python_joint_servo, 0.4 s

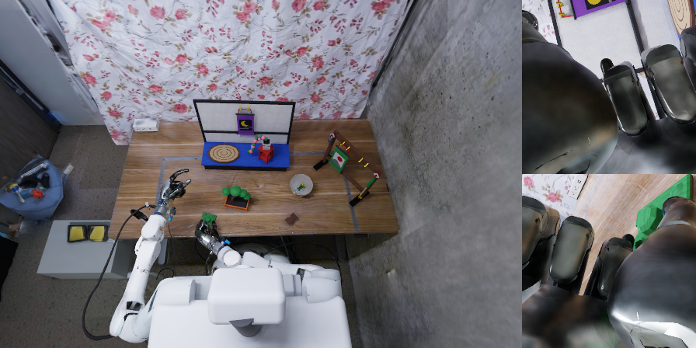R joints -44 -16 -77 -100 -155 13 26, 388 222 26, 91 -5 -41, -9 -99 -8, 43, tips -2 -145 241, 0 -198 241, 9 -149 145, 31 -152 139, 49 -153 126. L joints 83 40 -11 -112 -46 -1 -6, 520 284 253, 42 -88 23, 84 27 -47, 72, tips -41 131 229, -42 217 227, -17 159 128, 3 162 122, 21 171 111. Camera -80 -21 1379, 48 -2 -88, -2 -100 1
right.servo_j([-0.768, -0.279, -1.340, -1.738, -2.711, 0.222, 0.452])
right.gripper.move(0.043)
right.move_thumb(-0.002, -0.145, 0.241)
right.move_index(0.000, -0.198, 0.241)
right.move_middle(0.009, -0.149, 0.145)
right.move_ring(0.031, -0.152, 0.139)
right.move_little(0.049, -0.153, 0.126)
left.servo_j([1.454, 0.704, -0.191, -1.951, -0.805, -0.023, -0.100])
left.gripper.move(0.072)
left.move_thumb(-0.041, 0.131, 0.229)
left.move_index(-0.042, 0.217, 0.227)
left.move_middle(-0.017, 0.159, 0.128)
left.move_ring(0.003, 0.162, 0.122)
left.move_little(0.021, 0.171, 0.111)

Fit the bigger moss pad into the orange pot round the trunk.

right.servo_j([-0.728, -0.274, -1.363, -1.689, -2.677, 0.180, 0.457])
right.gripper.move(0.046)
left.gripper.move(0.075)
left.move_middle(-0.017, 0.158, 0.128)
